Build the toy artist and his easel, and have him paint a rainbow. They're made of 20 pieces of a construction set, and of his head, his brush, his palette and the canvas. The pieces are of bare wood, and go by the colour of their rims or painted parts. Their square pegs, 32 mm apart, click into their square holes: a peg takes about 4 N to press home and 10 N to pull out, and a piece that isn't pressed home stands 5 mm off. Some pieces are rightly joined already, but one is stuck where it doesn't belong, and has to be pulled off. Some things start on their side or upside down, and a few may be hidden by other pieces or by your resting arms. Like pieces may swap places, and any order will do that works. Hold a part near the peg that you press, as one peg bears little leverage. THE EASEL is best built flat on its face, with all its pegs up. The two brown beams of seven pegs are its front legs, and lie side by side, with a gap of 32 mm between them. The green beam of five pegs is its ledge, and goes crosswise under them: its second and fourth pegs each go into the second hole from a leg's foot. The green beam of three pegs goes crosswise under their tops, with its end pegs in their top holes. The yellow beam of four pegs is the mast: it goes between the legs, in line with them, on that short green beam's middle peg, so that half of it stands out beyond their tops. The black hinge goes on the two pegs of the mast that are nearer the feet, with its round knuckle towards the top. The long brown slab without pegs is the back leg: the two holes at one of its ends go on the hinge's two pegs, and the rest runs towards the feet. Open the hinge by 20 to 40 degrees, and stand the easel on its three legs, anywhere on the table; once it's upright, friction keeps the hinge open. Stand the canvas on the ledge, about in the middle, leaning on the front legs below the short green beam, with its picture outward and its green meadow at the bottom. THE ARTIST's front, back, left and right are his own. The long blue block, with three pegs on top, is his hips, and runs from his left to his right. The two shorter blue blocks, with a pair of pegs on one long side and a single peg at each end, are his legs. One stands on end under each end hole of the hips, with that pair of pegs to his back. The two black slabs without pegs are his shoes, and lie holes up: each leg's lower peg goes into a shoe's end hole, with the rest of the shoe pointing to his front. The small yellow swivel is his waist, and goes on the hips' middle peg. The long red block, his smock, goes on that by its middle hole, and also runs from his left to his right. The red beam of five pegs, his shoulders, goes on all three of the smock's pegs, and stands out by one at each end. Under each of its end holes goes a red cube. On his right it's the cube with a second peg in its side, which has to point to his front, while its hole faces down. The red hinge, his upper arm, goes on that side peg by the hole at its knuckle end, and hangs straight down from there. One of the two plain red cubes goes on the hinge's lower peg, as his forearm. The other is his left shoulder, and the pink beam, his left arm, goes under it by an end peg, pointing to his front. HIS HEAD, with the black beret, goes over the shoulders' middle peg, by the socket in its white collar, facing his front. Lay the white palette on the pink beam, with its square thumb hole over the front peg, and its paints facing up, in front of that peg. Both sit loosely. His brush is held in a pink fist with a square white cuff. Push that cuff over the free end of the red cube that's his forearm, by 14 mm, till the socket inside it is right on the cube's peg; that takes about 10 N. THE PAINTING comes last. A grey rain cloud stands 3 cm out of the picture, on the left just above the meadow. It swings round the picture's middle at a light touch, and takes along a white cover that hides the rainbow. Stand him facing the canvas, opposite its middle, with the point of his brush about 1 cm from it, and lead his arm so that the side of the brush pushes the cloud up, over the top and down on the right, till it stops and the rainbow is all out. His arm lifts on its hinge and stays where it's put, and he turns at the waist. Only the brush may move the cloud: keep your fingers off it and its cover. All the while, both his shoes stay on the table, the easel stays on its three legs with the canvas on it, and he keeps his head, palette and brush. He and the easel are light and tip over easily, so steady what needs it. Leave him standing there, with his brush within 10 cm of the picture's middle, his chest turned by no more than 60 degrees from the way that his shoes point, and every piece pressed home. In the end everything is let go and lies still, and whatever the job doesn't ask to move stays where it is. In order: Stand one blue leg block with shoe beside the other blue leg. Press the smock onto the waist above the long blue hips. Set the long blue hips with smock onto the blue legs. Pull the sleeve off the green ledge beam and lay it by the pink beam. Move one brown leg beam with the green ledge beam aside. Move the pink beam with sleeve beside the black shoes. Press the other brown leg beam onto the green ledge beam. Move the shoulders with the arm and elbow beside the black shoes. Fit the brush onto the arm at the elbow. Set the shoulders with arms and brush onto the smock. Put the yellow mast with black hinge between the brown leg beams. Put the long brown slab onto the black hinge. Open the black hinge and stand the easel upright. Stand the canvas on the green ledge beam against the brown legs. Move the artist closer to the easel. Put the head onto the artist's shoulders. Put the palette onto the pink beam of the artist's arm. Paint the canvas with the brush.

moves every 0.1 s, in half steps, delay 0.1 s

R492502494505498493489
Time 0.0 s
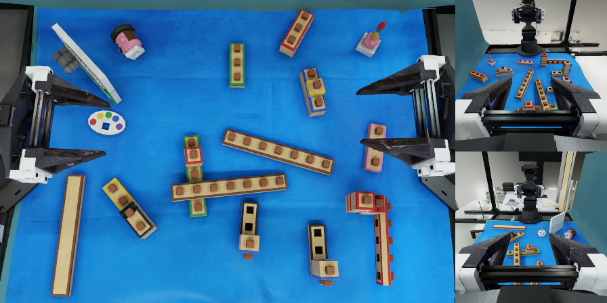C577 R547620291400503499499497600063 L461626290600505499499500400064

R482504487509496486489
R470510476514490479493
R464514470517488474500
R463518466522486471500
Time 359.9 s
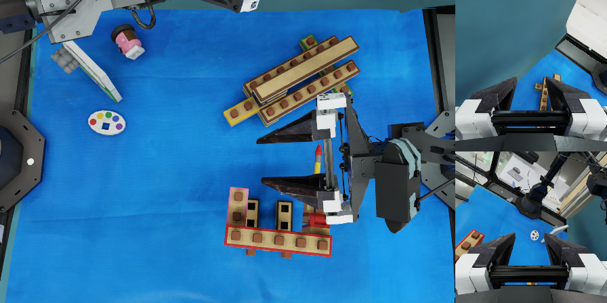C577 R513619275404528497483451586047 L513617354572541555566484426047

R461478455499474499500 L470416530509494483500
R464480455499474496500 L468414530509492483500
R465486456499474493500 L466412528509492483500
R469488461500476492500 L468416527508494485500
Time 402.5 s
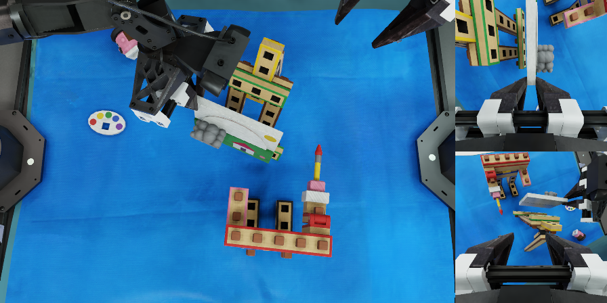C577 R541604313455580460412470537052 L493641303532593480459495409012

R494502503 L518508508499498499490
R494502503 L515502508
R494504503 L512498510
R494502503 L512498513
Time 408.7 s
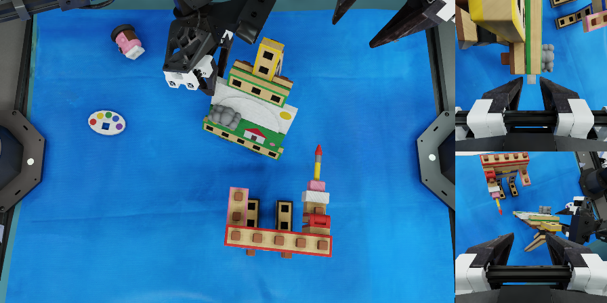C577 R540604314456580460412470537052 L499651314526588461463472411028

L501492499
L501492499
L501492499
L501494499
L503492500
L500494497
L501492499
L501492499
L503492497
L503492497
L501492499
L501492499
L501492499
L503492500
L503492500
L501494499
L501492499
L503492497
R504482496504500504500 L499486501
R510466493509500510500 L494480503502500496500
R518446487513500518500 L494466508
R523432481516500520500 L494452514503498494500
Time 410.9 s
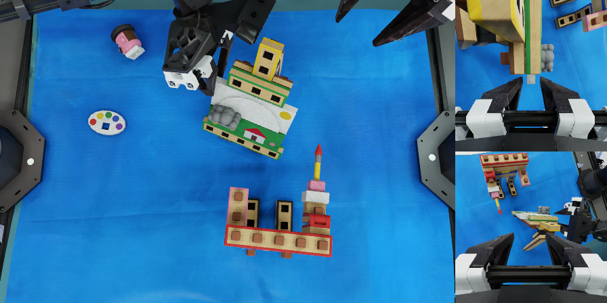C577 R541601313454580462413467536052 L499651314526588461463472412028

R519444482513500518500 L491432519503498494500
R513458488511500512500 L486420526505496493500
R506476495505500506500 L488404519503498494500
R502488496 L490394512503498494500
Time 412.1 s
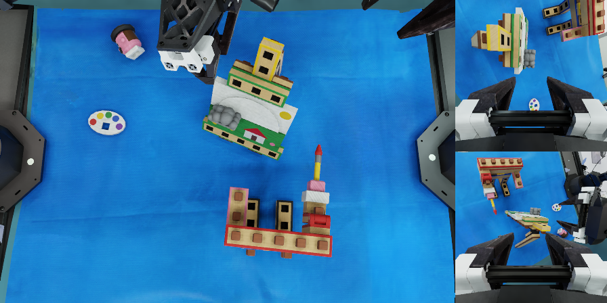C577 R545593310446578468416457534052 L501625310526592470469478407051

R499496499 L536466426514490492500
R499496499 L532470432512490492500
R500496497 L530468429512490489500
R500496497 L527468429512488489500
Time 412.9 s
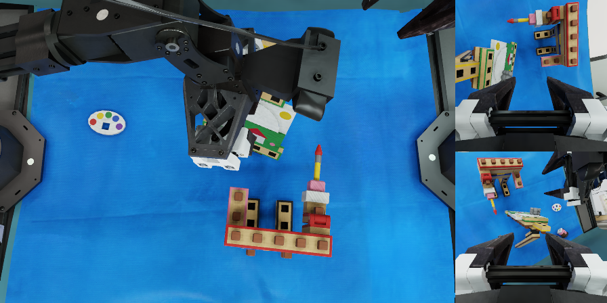C577 R545593310446578468416457534052 L511618285534593485481492402051

R500496497 L514460427505490482500
R499496499 L513460426502490482500
R500496497 L511456430502492482500
R499496499 L509456427501492480500
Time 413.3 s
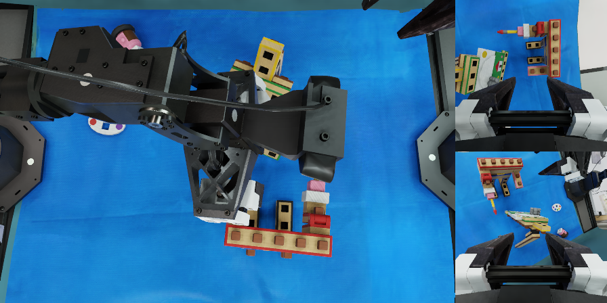C577 R545593310446578468416457534052 L513615272541591490487495401051

R499496499 L509462424501492480500
R500496497 L507464428501492480500
R500496497 L511486435501494483500
R500496497 L518508443499494484500
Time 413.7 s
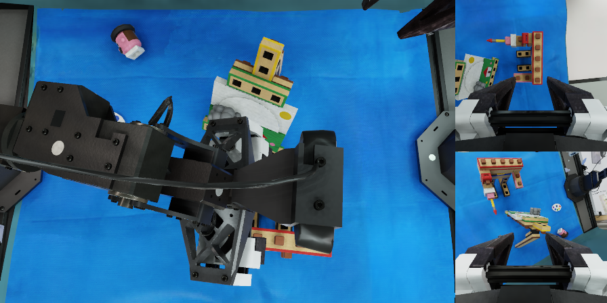C577 R545593310446578468416457534052 L514611259549587492491496401051

R499496499 L521536461502496490500
R500496497 L521554478
R500496497 L516562494504500499500
R499496499 L516564499504502502500
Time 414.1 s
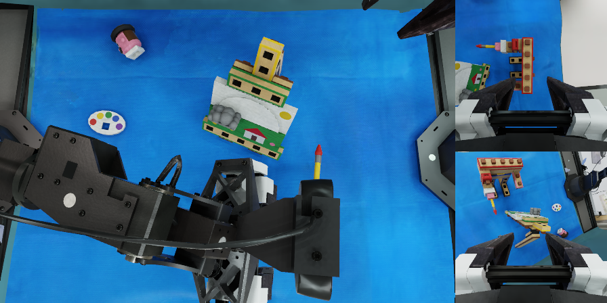C577 R545593310446578468416457534052 L517618252552585493492497400051

R500496497 L513562502
R499496499 L510558505504500502500
R500496497 L507538507
R500496497 L505530509504500499500
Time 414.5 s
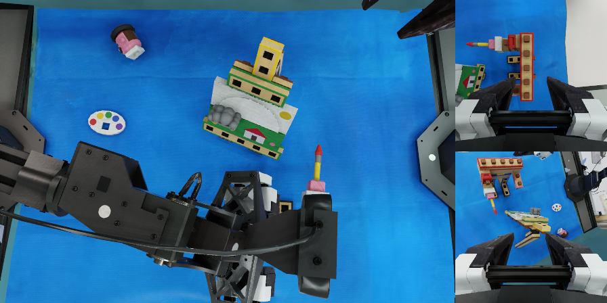C577 R545593310446578468416457534052 L519631251550586494491498400051

R500496497 L504526507
R499496499 L502524509
R499496499 L504518510501500499500
R500496500 L504510510
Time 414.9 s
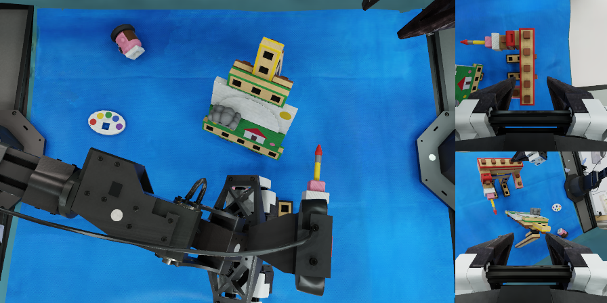C577 R545592310446578468416457534052 L519637251549587494490499400051

L504504510
R500496500 L504504510
R500496500 L502506509501498499500
L504508510
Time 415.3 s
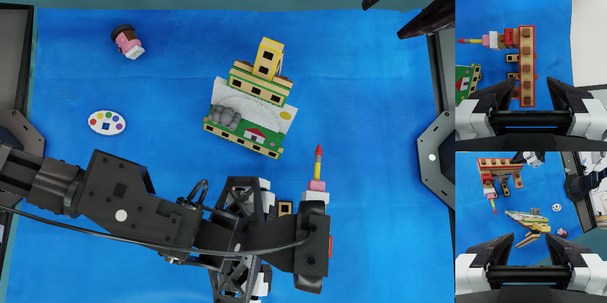C577 R545592310446578468416457534052 L519640252549587494490499401051

L504508510
L504500510
L504494510
L505494512
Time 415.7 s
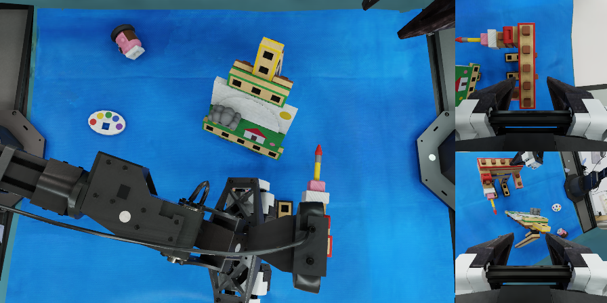C577 R545592310446578468417456534052 L519642252548588495490500401051

L504490510
L505490512
L504492510
L504490510
L504490510
L502490509
L504490510
L502490509
L505492512
L505490509
L511504512503500497500
L516520515504500496500
L521526516503498494500
L523524517503498494500
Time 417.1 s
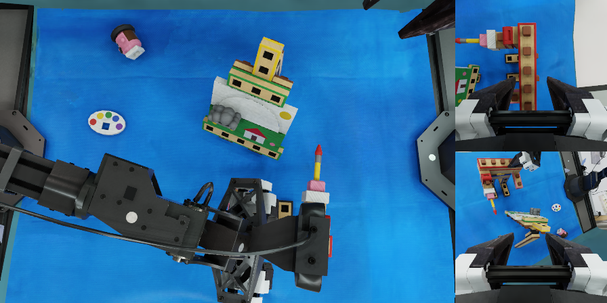C577 R545592310446578468417456534052 L520645252548587495489500401051

L518510513
L518504511
L519498509502498493500
L520494506502500493500
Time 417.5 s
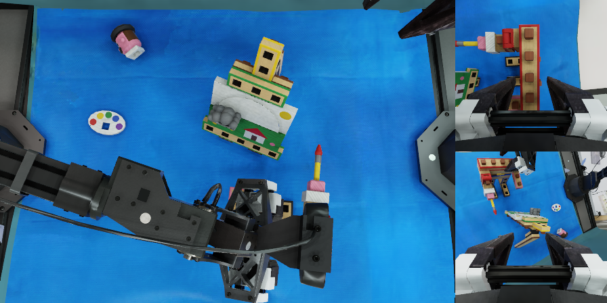C577 R545592310446578468417456534052 L522649253549587496489501401051

L520490506500498492500
L520492506499498493500
L518484508499498493500
L511484506
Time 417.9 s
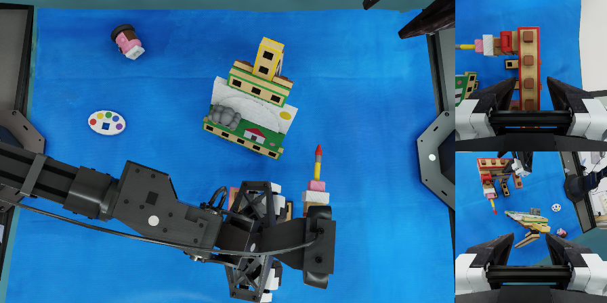C577 R545592310446578468417456534052 L524652252549587496489501401051

L504488504499498496500
L504490504
L503490506500498497460
L503490506501500499460
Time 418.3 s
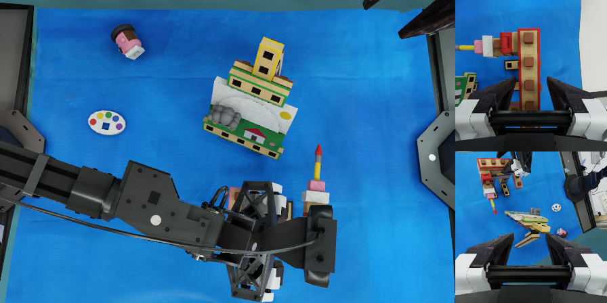C577 R545592310446578468417456534052 L524652252550587495489501401045

L503488506500500497462
L501490504501498499470
L503488506500498497470
L501488504500500497470
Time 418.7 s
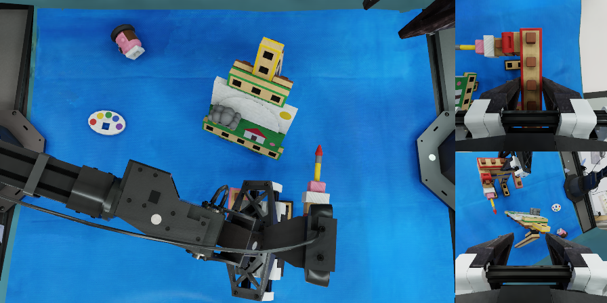C577 R545592310446578468417456534052 L524652253550587495489501401031

L503488503
L503488506
L503486503
L503488503
L501486504
L501488504
L501488504
L501486504
L503488503
L503490503
L503488503
L503488506
L503488503
L501454504500498494490
L500422506499498493490
L498400504498500491490
L498390504498502489490
L470402509499512490490
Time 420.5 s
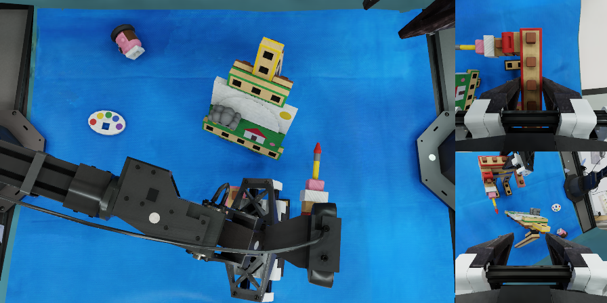C577 R545592310446578468417456534052 L523648253547588496489501401031

L443414515499520490490
L453434514498514491490
L447452513499516493490
L436460513499522493490
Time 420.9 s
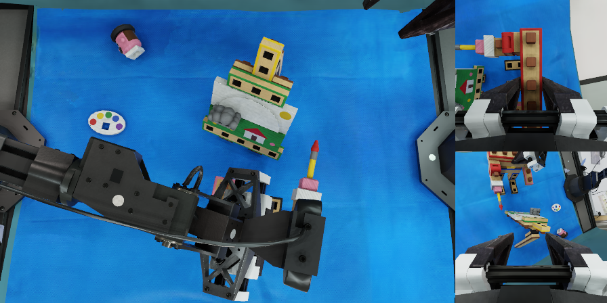C577 R545592310446578468417456534052 L516640253547588491478501402031

L432460511497522494490
L427460513496522493490
L430466513498522491490
L436470513498518491490
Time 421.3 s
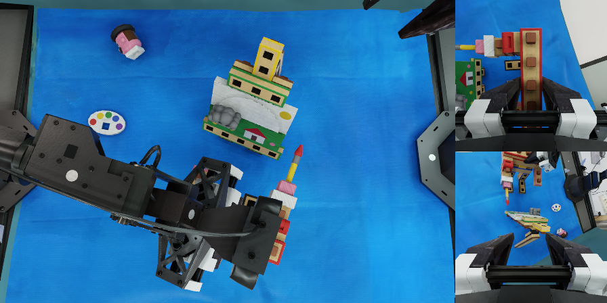C577 R545592310446578468417456534052 L503638255544588484463501407031

L459472508498510491490
L478490509497504494490
L491502511497502494490
L494508511
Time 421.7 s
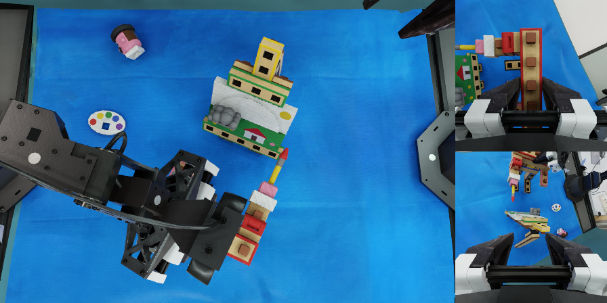C577 R545592310446578468417456534052 L496639256543588480457501410031

L498502510497500494490
L498498507497500494490
L500492506499500493490
L501490507499498493490
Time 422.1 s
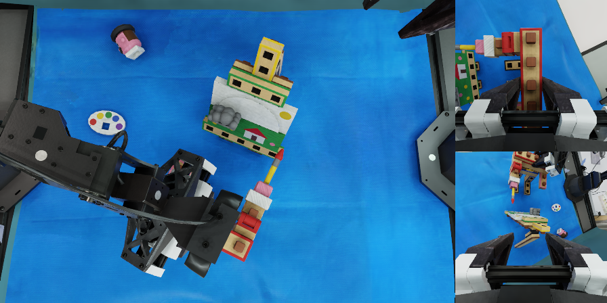C577 R545592310446578468417456534052 L495643257542588480456501410031

L504490504497498494490
L505494506497498494490
L507498507497498494490
L504494507499498496490
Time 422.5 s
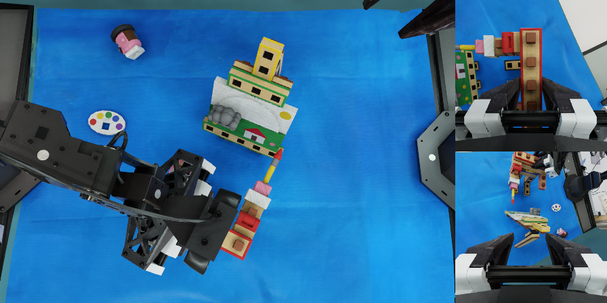C577 R545592310446578468417456534052 L495645257542588480456500410031

L504488504
L506486503
L504486502
L504486502
L504486502
L504486502
L504486502
L504486502
L504486504
L504486502
L504486502
L504486502
L504488502
L504486502
L504488502
L504486502
L503486503
L506508492499498496490
L509526486497494497490
